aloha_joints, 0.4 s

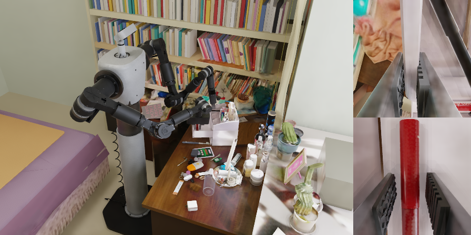R joints -38 111 36 -49 46 85 -54, 427 163 86, -10 33 -94, 95 31 1, 27. L joints -112 -103 115 -116 12 135 -39, 488 331 164, 15 5 -99, 34 -94 1, 9. Camera 870 -1472 1320, -28 78 -56, 94 34 0
[-1.958, -1.798, 2.007, -2.025, 0.202, 2.348, -0.679, 0.11, -0.667, 1.939, 0.636, -0.863, 0.805, 1.478, -0.937, 0.33]

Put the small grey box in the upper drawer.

[-1.958, -1.798, 2.007, -2.025, 0.202, 2.348, -0.679, 0.00, -0.603, 1.931, 0.663, -0.944, 0.840, 1.583, -0.880, 0.32]
